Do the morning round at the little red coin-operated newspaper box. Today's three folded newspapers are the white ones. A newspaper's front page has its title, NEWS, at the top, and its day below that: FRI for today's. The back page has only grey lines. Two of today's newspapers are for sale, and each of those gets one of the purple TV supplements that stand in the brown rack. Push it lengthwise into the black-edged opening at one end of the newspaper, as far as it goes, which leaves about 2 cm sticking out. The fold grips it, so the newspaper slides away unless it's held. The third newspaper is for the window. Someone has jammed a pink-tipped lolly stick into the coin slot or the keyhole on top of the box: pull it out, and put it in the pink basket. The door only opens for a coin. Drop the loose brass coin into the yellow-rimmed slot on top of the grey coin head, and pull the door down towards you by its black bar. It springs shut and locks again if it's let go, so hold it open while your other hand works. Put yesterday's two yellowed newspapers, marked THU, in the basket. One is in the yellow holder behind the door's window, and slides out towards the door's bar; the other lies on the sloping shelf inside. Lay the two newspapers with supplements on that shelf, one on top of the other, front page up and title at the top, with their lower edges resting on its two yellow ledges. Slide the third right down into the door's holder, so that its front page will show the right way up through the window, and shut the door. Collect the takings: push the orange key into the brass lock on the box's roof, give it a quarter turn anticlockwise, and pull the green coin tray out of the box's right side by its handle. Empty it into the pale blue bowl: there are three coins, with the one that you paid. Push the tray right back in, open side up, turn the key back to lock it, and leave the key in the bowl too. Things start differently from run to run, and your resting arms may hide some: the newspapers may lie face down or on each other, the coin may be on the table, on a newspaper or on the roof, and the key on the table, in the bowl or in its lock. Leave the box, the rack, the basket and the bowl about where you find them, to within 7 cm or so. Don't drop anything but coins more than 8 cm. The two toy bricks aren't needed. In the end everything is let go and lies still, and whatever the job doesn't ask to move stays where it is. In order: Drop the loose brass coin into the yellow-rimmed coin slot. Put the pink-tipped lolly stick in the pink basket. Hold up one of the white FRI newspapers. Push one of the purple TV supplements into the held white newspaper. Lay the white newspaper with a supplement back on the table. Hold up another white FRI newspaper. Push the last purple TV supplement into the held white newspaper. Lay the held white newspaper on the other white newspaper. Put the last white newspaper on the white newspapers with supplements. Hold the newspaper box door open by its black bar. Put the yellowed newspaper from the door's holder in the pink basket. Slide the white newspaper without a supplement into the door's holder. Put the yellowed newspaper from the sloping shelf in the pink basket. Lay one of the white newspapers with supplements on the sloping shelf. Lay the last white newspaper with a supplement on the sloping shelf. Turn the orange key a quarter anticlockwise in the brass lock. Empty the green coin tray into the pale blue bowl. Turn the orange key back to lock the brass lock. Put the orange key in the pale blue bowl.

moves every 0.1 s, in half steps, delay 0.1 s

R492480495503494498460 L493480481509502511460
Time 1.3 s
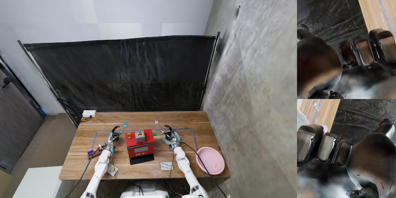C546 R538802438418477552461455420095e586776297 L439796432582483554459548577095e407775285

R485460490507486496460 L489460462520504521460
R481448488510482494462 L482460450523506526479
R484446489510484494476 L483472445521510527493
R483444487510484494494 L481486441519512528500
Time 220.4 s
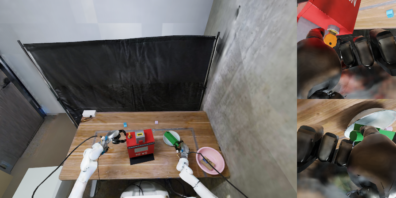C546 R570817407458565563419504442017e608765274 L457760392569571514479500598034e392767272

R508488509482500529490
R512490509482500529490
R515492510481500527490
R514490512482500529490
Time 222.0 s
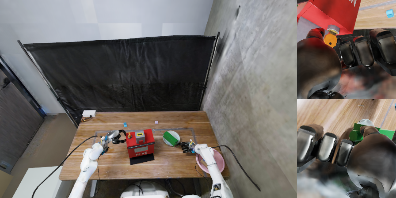C546 R570817407407528526465412469017e611755295 L457760392569571514479500598034e392767272

R504498507482498525490
R504496507482498525490
R504496507482500525490
R506502506482500525490
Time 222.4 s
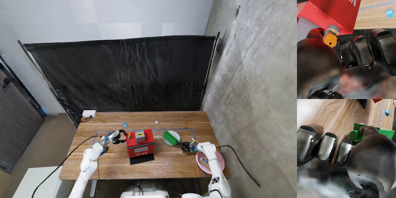C546 R570815407403513522483403481017e609752304 L457760392569571514479500598034e392767272

R504504502482498525490
R502502503481498523490
R502502503481500523490
R500502504482500525490
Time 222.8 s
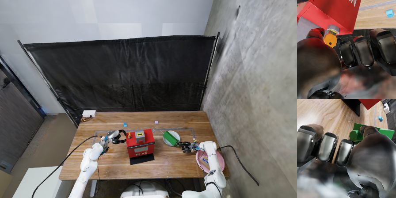C546 R570816407402500520499400492017e605750313 L457760392569571514479500598034e392767272

R502502503488500514490
R500502504495500503490
R501498502
hold
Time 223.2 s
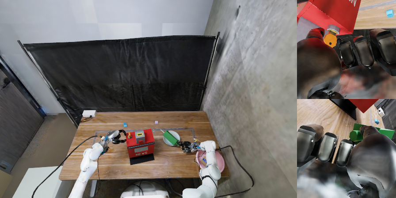C546 R571816408402493521507400498017e600747322 L457760392569571514479500598034e392767272

R498502497
R498502497
hold
hold
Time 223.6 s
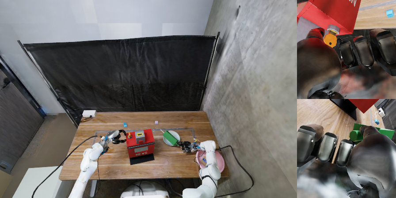C546 R571816408402493520507400499017e601748321 L457760392569571514479500598034e392767272

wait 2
R500498500509500488490
R500496500519502473490
R500492493524502467490
R498492489524500469490
R498494489524500469490
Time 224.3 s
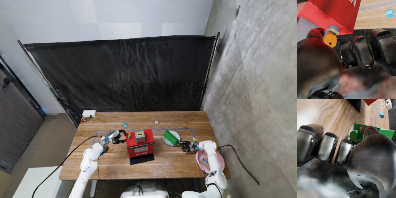C546 R571815408403511522486402484017e608751307 L457760392569571514479500598034e392767272

R499494491523500468490
R498492492523500468490
R498490492523502468490
R496490493524502469490
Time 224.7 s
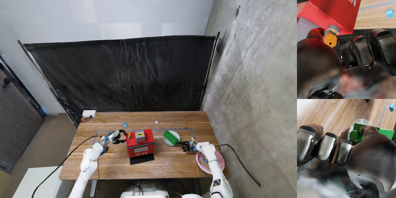C546 R571815408408529527463413469017e612753296 L457760392569571514479500598034e392767272

R496492493524500469490
R497490495523500468490
R495488496523500468490
R494486494523500468490
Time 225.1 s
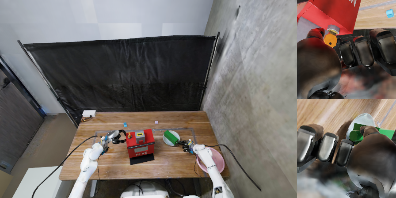C546 R571813408418545534444430456017e613756287 L457760392569571514479500598034e392767272

R494486494523502468490
R494486494523502468490
R494486494524500469490
R494488494523500468490
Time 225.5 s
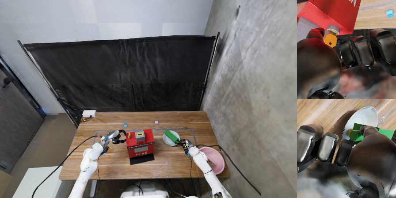C546 R572810409430556544429454447017e613758281 L457760392569571514479500598034e392767272

R491492493521500469490
R488492491521500469490
R490492492523500468490
R490492495522498471490
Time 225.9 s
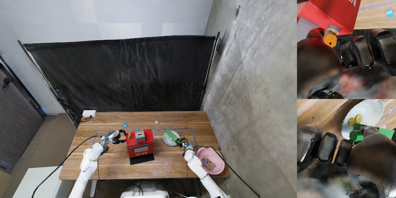C546 R572807409444562554421478443017e613759278 L457760392569571514479500598034e392767272

R490492495522496471490
R494484501523486477490
R491478505524476481490
R505476509523472484490
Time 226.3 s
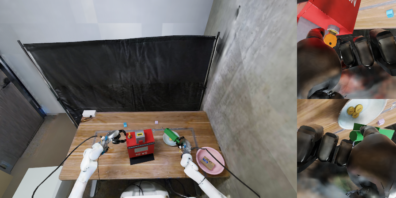C546 R570803409451561562423503436017e614757275 L457760392569571514479500598034e392767272

R508476509521470488490
R513488506511484491490
R513500502502496496490
hold
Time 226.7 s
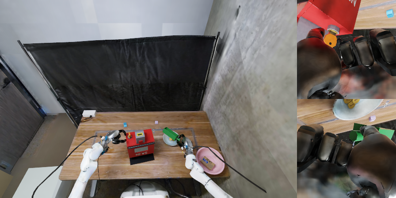C546 R571800411446558560434515426017e619749273 L457760392569571514479500598034e392767272

R503496501
R503494501
R501496502
hold
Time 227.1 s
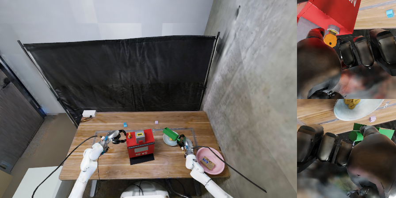C546 R571800411446558560434515426017e619749273 L457760392569571514479500598034e392767272

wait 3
R501486506509488495490
R501472513518474491490
R512472516522470489490
R516478516521470488490
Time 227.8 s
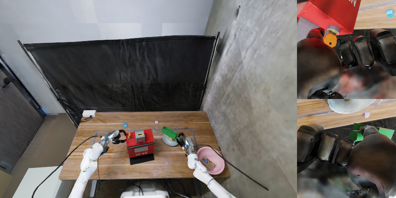C546 R570795413440554558445525420017e620746273 L457760392569571514479500598034e392767272

R516478516521472488490
R513474518521472488490e492514519
R514474520520470490490e486524527
R516470523521472492490
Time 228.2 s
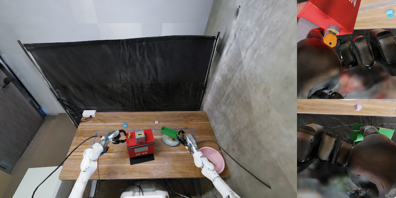C546 R570788415430551550470543415017e620746279 L457760392569571514479500598034e392767272

R518466526523472491490
R513466525523472491490
R512464528523472491490
R511462531523472491490
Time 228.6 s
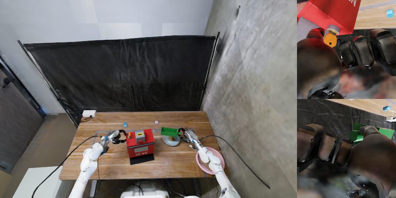C546 R571783418423549541493558419017e616748292 L457760392569571514479500598034e392767272

R512456532523472491490
R512452535524472493490
R504458530517484497490
R495460526508496502490
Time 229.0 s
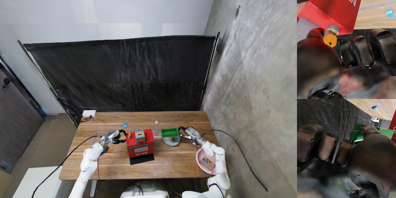C546 R571779420419549533512567427017e609748310 L457760392569571514479500598034e392767272

R487480510504496500490
R484498500
R485494502503496501490
R486496499504496500490e501490509
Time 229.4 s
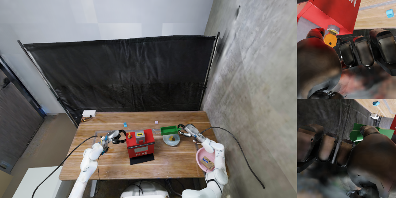C546 R569775422419549532514569429017e607745316 L457760392569571514479500598034e392767272

R489496502
R494502501
R498504501
hold
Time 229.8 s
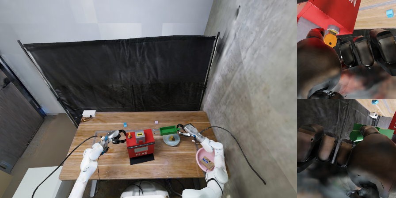C546 R568774422418548531515570431017e607744316 L457760392569571514479500598034e392767272

hold
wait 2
R496486481499496503490
R491470461497490507490
R472488473496488509490
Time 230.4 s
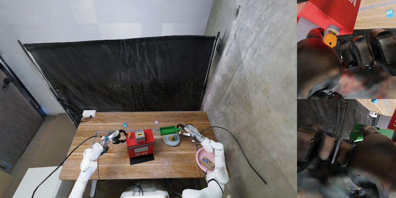C546 R567772420417547529515570431017e607744316 L457760392569571514479500598034e392767272

R456512493496490509490
R464512503497494507490
R473506505498496504490
R473508505499496503490
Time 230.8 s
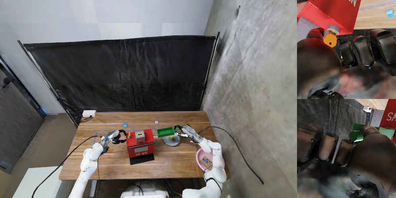C546 R561773418413543524516570430017e605745318 L457760392569571514479500598034e392767272

R468512501498494504490
R479506501
R485504502499498503490
R487506501e492492514
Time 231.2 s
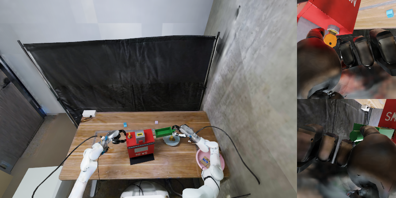C546 R557775419412542521516569430017e602746321 L457760392569571514479500598034e392767272

R484506500499496503490e490492515
R483512499e488492519
R482508501
R484506500498496501490
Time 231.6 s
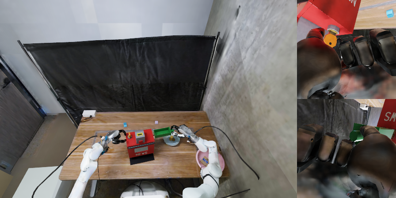C546 R554776419411541520516569430017e600745323 L457760392569571514479500598034e392767272

R489506497e488498512
R496502500
hold
hold
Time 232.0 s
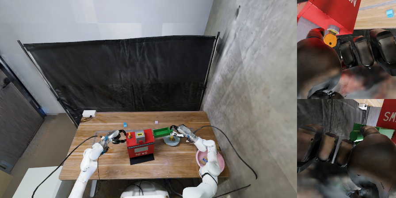C546 R552776419410541518517569430017e599744325 L457760392569571514479500598034e392767272

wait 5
R493502500
R487502498
R486502497
R490502495
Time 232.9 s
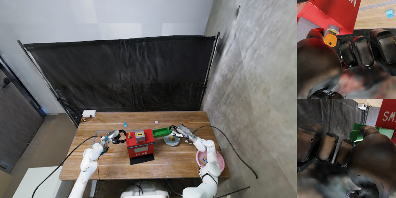C546 R550776419410541518517569430017e599745324 L457760392569571514479500598034e392767272

R491502496
R491502496
R488502496
R491502496
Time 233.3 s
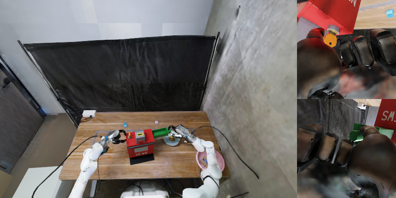C546 R547776418410540518517569430017e601747321 L457760392569571514479500598034e392767272

R496502498
hold
hold
hold
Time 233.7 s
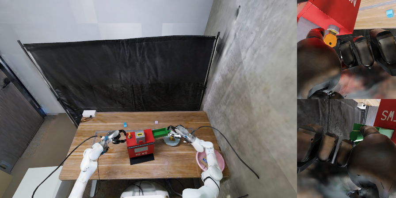C546 R547776418410540518517569430017e602748319 L457760392569571514479500598034e392767272

R491500496
R481500495
R474502492
R472502491
R462500490
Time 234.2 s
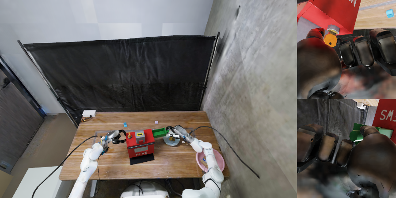C546 R543776417410541518517569430017e604749316 L457760392569571514479500598034e392767272

R452500487
R446500483
R444500485
R439498483
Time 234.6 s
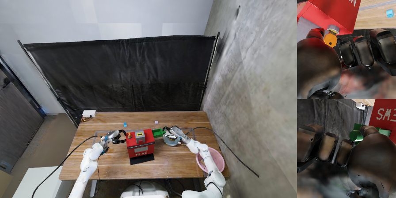C546 R535777416411541519517569429017e606751311 L457760392569571514479500598034e392767272

R439498480
R464498487
R469498488
R467500492
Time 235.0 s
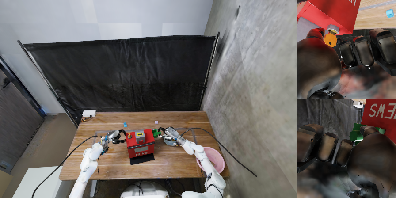C546 R525777413411541518517569430017e606753308 L457760392569571514479500598034e392767272

R466500490
R477500493
R483500494
R481500495
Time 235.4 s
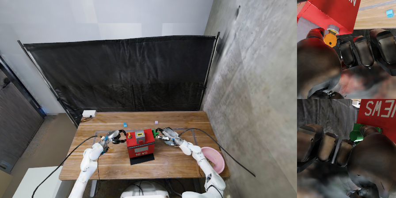C546 R520777412411541518517569430017e606755307 L457760392569571514479500598034e392767272

R481500495
R483500494
R484500496
R484500496
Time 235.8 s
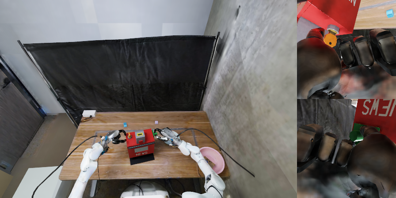C546 R517777411411541518517569430017e605755307 L457760392569571514479500598034e392767272

R486500497
R492500498
R493498497
R493498497
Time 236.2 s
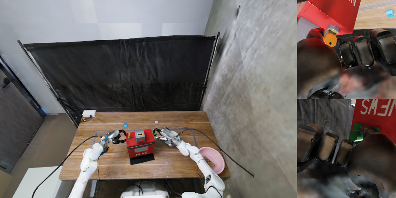C546 R516777411411541518517569430017e605756306 L457760392569571514479500598034e393767272

R493500497
R493500497
R493500497
R493500497
R493500497
R493500497
R493500497
R493500497
R493500497
R493500497
R493500497499500503530 L515500502500498500500
R493500497499500503530 L530500503500494500500
R493498497500498500519 L533498504
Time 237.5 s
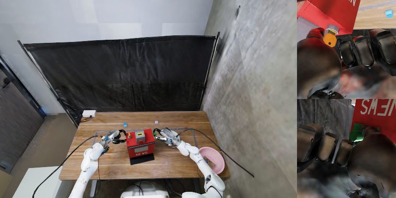C546 R515777411410540518517569429039e605756306 L459760393568571516477500597033e393768273

L525498503
R528490500 L515498510
R554482496 L512498512
R573478501 L513498511
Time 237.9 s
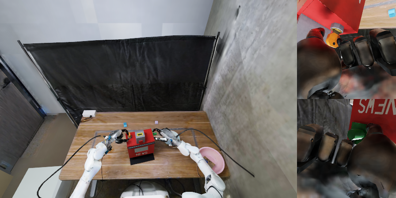C546 R517776410410540517518569430041e606755306 L462760394568571516477500597033e394768275

R575478501 L514498508
R569474494500506504500 L516498504
R564470490501508506500 L517498501
R532458488504510507500 L520500498
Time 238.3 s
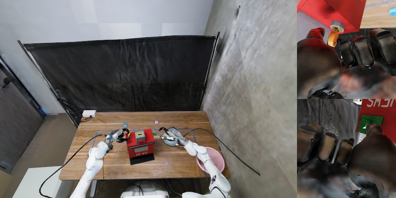C546 R531770409410538519515569430041e611750303 L464760396568571517476500597033e394768278

R507442491505512509500 L520498495
R486434492508510509500 L522498489
R480436493508510509500 L522498487
R476436496508510509500 L516500488
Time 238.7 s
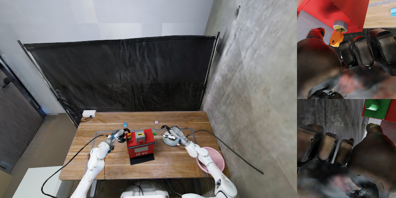C546 R532759408409531528504573432041e616746297 L466760396568571517475500597033e395768278

R474436495510510508500 L514500489
R475436497511512510500 L505500501
R475434497511512510500e499514479 L494500513499504503500
R475434494511512510500e496518481 L493498516496504509500
